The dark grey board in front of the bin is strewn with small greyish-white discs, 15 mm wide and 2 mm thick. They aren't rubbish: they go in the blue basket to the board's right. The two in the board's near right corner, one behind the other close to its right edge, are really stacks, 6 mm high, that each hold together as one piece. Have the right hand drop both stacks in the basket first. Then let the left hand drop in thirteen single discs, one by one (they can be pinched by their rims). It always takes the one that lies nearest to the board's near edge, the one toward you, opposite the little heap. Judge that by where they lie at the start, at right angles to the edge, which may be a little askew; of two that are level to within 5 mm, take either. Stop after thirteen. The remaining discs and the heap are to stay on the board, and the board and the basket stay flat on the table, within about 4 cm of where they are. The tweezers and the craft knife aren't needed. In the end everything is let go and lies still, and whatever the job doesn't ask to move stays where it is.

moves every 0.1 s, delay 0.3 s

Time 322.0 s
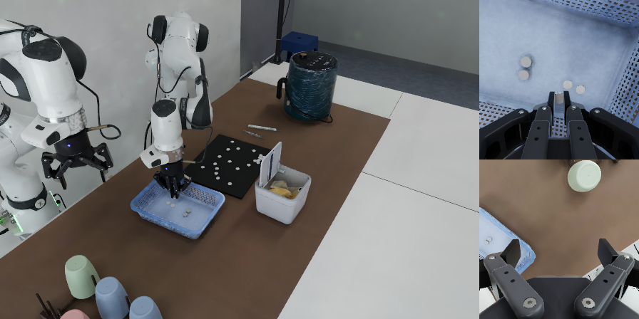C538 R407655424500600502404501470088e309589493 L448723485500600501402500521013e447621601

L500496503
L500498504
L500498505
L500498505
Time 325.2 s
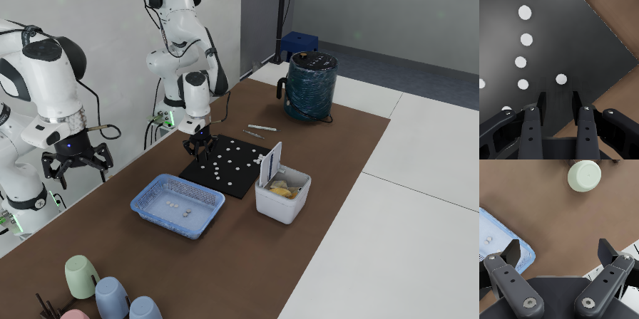C538 R407655424500600502404501470088e309589493 L466726542501600503404502471034e438594636

L503505485
L503505485
L503505486
L503505486
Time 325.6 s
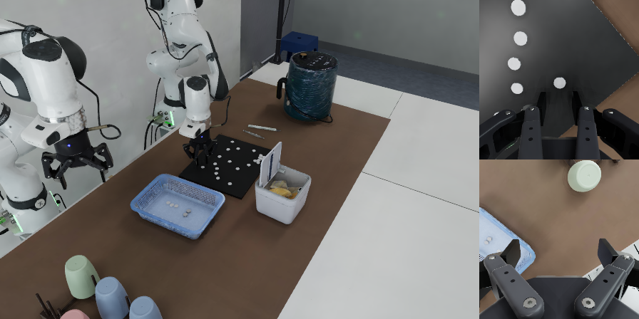C538 R407655424500600502404501470088e309589493 L466729542500600502404501471034e440595634

L503505486
L503505486
L503505485
L503505487
L502503489
L502501491
L502499494
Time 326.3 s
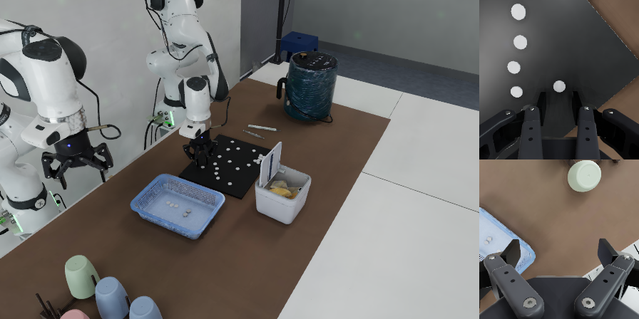C538 R407655424500600502404501470088e309589493 L466730541501600501405501470034e440595633

L501500497
hold
L500499502
L499499503
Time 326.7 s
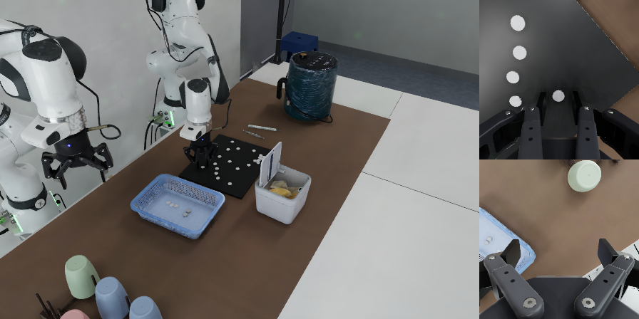C538 R407655424500600502404501470088e309589493 L467731538500600500405500470034e442596632

L499499503
L499499503
L499499503
L499499503
L499499503
L499499502
L499499502500500500466
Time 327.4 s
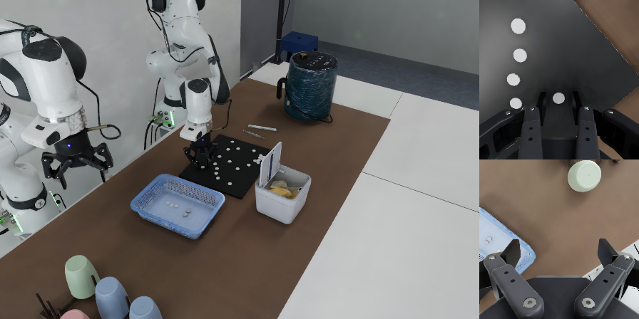C538 R407655424500600502404501470088e309589493 L467731538500600500405500470034e442596631

L499499502500500500466
L499499502500500500466
L500500502500500500481
L500500501500500500487
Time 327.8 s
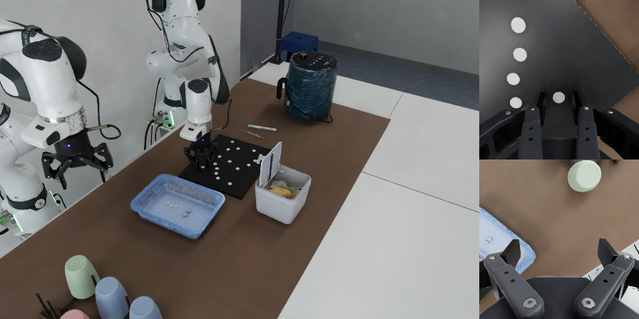C538 R407655424500600502404501470088e309589493 L467731538500600500405500470019e442596632

L500500501500500500487
L500500501500500500487
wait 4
L500496501
L500492501
L499475498
L498458494
L493442474
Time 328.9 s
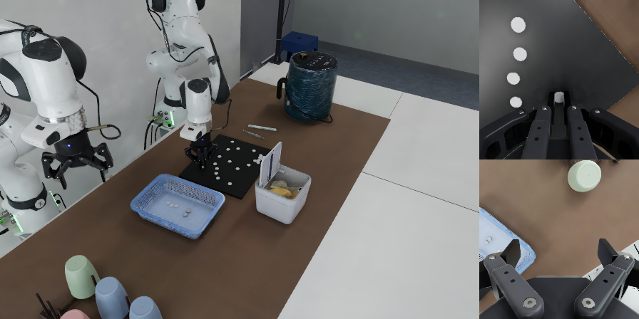C538 R407655424500600502404501470088e309589493 L467731538500600500405500470013e442596632

L487432455
L478444432
L473461415498499502490
L472482407499499503490
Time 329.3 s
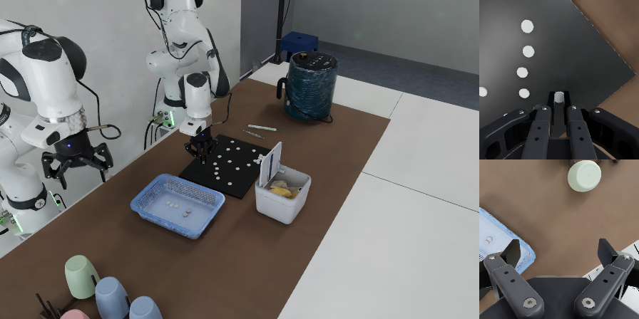C538 R407655424500600502404501470088e309589493 L467722537502600502405502470013e440595634

L475500402500500503490
L480512405500500503490
L483516409500499503490
L487522421500499503490
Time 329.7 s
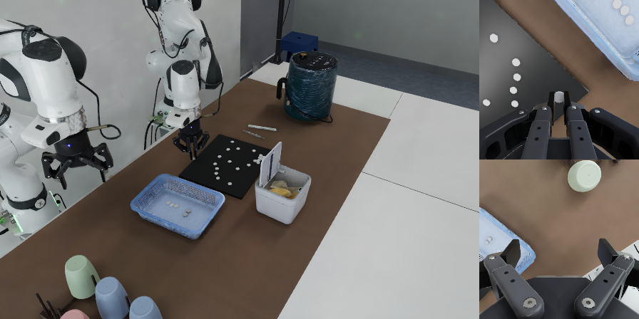C538 R407655424500600502404501470088e309589493 L460706518503600500405503470013e439597629

L490525431
L494532446
L496537456
L498533468
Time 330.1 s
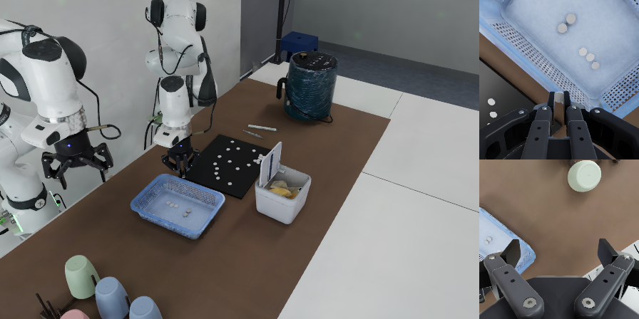C538 R407655424500600502404501470088e309589493 L454710497501600500405501470013e444608613

L499526476
L500514481
L501505484
L502500486
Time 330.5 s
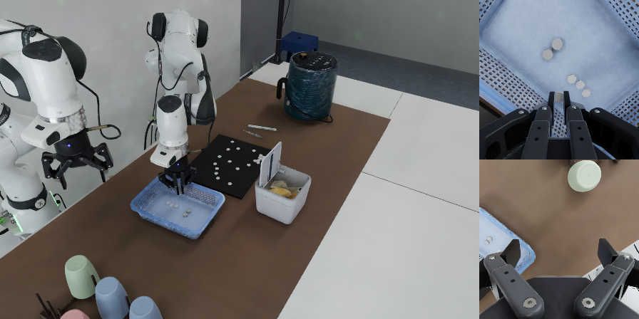C538 R407655424500600502404501470088e309589493 L452720488500600502405500470013e446618603

L501499487
L501500488
L500502489
L500504492
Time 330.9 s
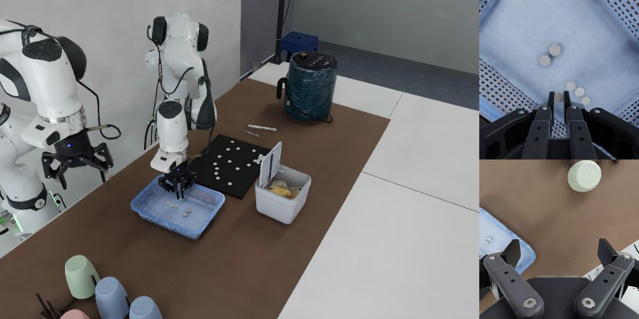C538 R407655424500600502404501470088e309589493 L452723486500600502405500470013e446621601

L500504495
L500503497
hold
hold
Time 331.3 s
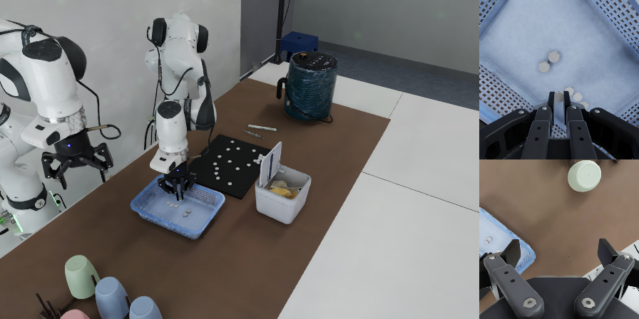C538 R407655424500600502404501470088e309589493 L452723484500600500405500470013e446622600

L500498501
L500498502
L500498502
L500498502
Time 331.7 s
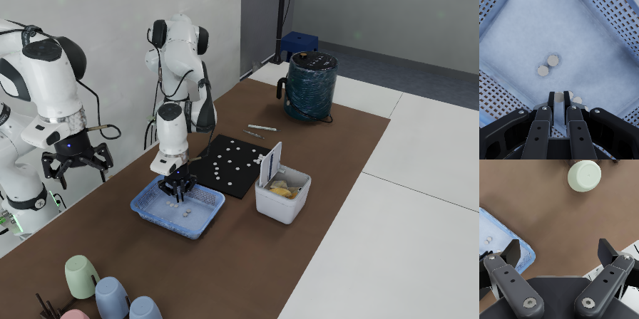C538 R407655424500600502404501470088e309589493 L452723483500600500405500469013e446623599

L500498502
L500498502
L500498502
L500498502
L500495502500500500521
L500492502500500500521
L501479506501500500521
L502467509501500500513
L509462527
L516461543
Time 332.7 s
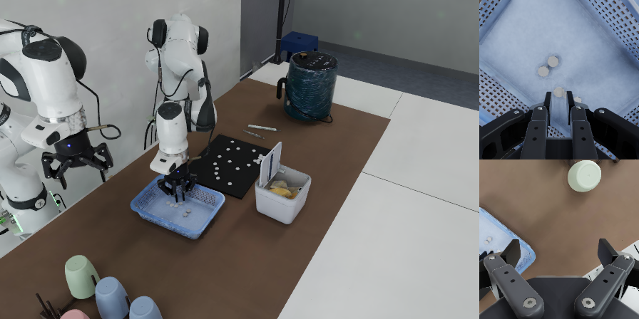C538 R407655424500600502404501470088e309589493 L453722483500600499405500469026e446622600

L524473567
L529485588502501503500
L530495600501501504500
L530500606501501503500
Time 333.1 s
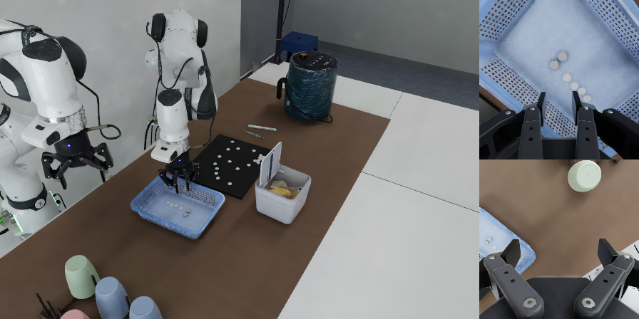C538 R407655424500600502404501470088e309589493 L458711488503600499405503469033e446615607

L529502608
L527501606
L526500604
L528500602
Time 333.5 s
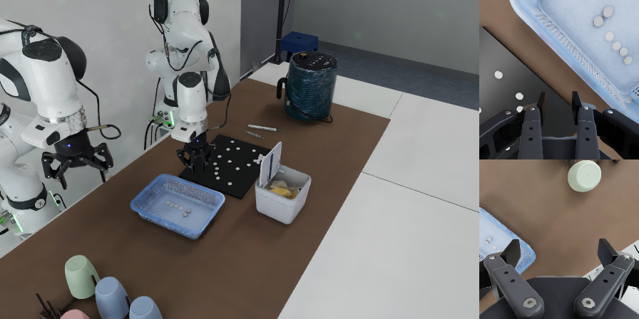C538 R407655424500600502404501470088e309589493 L469709509502600501405502469033e445603621

L528499599
L528499596
L525499590497500502500
L523499583497500502500
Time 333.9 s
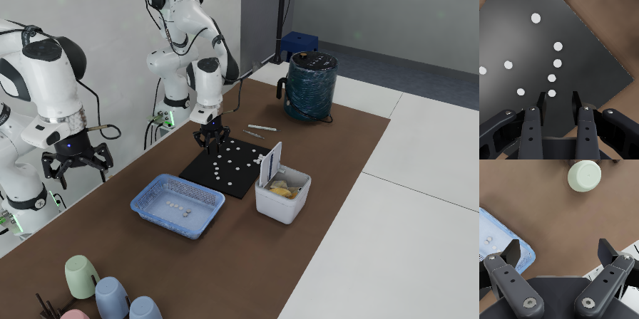C538 R407655424500600502404501470088e309589493 L481710541501600502405502470033e438593639

L519502573497500501500
L516506563497500501500
L510520549497500501500
L507533539497501502500
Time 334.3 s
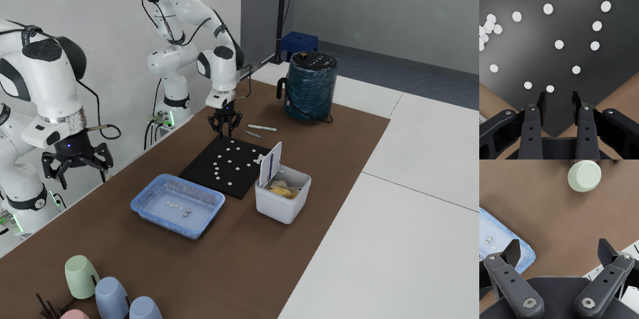C538 R407655424500600502404501470088e309589493 L490710563501600503405502469033e431589651

L503545527497501502500
L501551519498501502500
L500546510
L500539504
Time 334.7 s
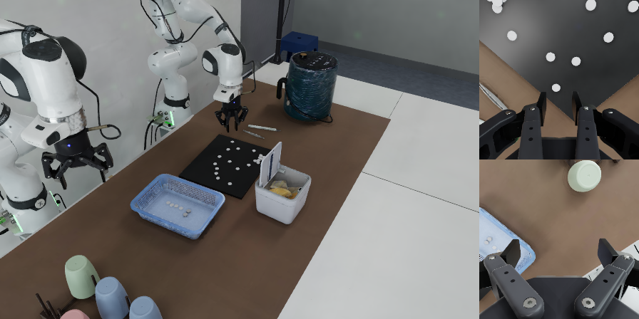C538 R407655424500600502404501470088e309589493 L496716580502600502405502470033e429589655

L501526501
L502516500
L502510501
L503506501
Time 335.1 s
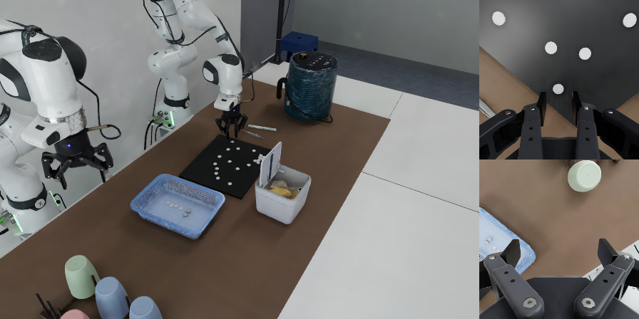C538 R407655424500600502404501470088e309589493 L495728582501600501405502469033e432589653

L503505501
L503506501
L503506501
L502506501
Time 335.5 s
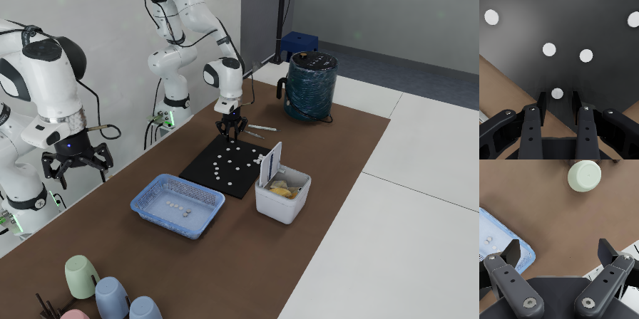C538 R407655424500600502404501470088e309589493 L495729582501600501405501469033e434589651

L502506501
L502506501
L502506501
L501504500
L499502499
L498500498
L498499498
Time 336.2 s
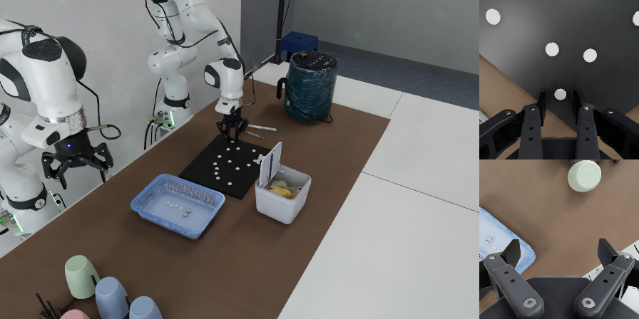C538 R407655424500600502404501470088e309589493 L496730583501600501405501470033e435590651

L498499498
L499499499
hold
hold
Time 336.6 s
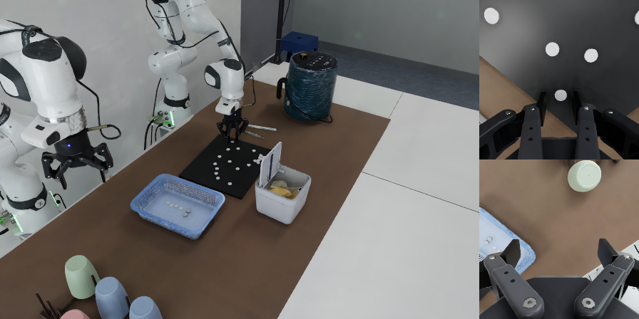C538 R407655424500600502404501470088e309589493 L496731583500600501405500470033e435590650

hold
L500499500500500500466
L500499500500500500466
L500499500500500500466
